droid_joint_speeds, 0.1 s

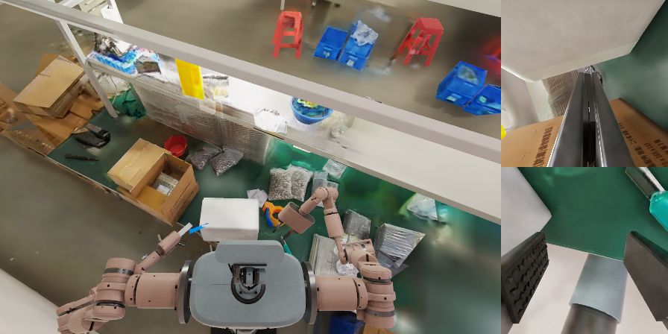R joints -66 77 78 -84 53 113 47, 344 -172 110, -28 49 -83, -45 -83 -33, 56. L joints 94 48 -32 -90 -51 -30 127, 376 296 105, 78 -60 -18, 1 30 -95, 0. Camera -127 14 1442, 55 -2 -84, 1 -100 3

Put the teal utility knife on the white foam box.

[0.08, -0.07, -0.65, -0.60, -0.30, 0.20, -0.28, 0.33, 0.00, 0.00, 0.00, 0.00, 0.00, 0.00, 0.00, 1.00]
